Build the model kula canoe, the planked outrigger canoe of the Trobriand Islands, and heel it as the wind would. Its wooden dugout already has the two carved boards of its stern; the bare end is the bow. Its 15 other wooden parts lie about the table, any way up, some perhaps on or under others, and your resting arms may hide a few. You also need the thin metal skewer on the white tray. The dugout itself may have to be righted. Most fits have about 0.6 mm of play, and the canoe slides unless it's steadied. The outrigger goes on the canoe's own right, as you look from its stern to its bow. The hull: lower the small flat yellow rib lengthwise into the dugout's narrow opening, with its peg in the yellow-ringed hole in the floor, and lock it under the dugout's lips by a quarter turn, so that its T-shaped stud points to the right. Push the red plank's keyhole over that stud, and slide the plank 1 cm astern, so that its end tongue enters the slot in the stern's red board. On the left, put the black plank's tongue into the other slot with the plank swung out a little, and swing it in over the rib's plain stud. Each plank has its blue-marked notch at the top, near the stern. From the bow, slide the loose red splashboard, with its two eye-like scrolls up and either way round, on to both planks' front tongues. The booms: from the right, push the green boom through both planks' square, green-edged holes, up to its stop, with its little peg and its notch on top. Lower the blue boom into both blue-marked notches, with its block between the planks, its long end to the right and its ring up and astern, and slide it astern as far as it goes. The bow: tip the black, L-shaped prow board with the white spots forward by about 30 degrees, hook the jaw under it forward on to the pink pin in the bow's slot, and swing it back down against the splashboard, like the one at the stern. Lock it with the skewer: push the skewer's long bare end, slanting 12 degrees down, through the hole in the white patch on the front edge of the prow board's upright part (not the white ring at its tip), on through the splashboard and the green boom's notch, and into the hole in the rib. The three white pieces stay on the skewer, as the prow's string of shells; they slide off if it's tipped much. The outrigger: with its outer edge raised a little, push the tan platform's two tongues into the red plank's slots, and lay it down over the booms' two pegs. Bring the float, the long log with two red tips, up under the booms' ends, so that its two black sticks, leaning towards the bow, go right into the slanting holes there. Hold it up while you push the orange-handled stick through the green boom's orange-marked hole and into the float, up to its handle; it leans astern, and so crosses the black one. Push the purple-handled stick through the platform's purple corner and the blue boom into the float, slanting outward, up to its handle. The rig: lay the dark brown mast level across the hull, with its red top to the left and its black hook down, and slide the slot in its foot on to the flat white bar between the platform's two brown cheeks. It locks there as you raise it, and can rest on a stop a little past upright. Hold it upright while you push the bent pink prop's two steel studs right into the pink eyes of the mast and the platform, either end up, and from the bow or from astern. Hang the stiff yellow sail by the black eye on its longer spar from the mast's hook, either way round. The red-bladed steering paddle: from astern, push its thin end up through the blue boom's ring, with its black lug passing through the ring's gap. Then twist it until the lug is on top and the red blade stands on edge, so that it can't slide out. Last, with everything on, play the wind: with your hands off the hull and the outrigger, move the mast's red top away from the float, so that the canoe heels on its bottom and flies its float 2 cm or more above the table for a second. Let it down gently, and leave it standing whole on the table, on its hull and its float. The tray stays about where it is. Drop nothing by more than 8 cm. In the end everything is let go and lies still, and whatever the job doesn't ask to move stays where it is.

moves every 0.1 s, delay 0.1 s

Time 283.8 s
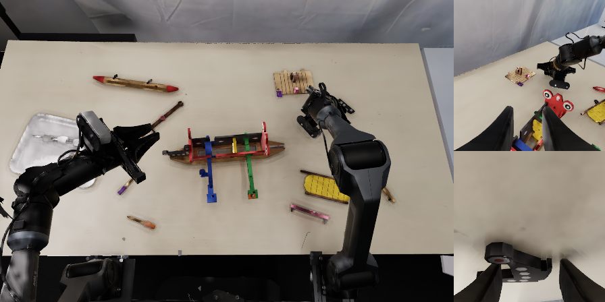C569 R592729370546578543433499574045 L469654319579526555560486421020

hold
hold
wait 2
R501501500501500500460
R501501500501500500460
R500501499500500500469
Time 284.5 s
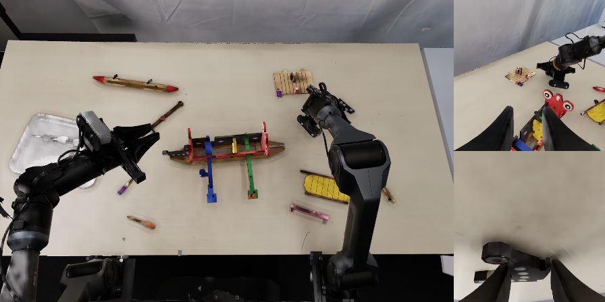C569 R592729371546577544433498575031 L469653319579526555560486421020

R500501498499500500470
R500501498499500499470
R500489498
R500477497
R500478497
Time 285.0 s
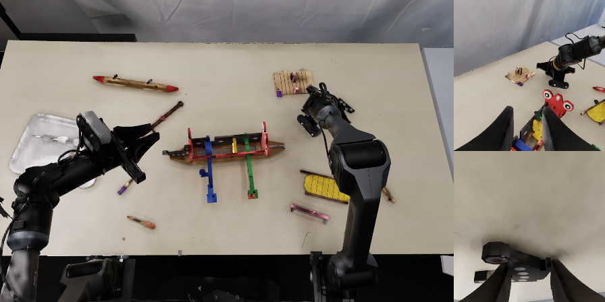C569 R592729371546577544433498574031 L469653319579526555560486421020

R500482499
R500488501
R500491501
R500491502
R500492502
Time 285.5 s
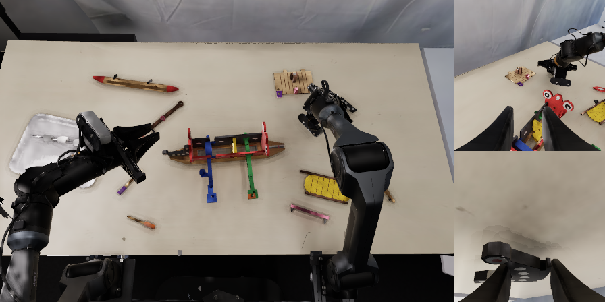C569 R592726370546578543433499574031 L469653319579526555560486421020

R500495502
R499497501
R499499500
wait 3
R491492499504504506490
R483484498507509512490
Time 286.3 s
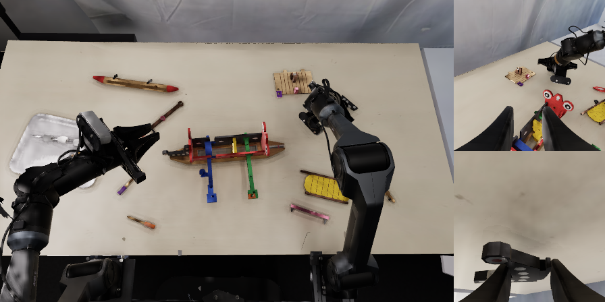C569 R592724371547577543434498575031 L469653319579526555560486421020

R477479497509512516490
R474478497510514518490
R472477497510514519490
R472476496510514520490
R471476496509513520490
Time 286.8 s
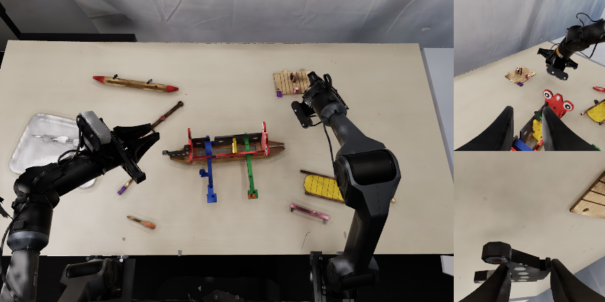C569 R583714369537581546450476583031 L469653319579526555560486421020

R470476496508513521490
R469475495508512521490
R468474495508512521490
R467473495508511522490
R467473494507511522490
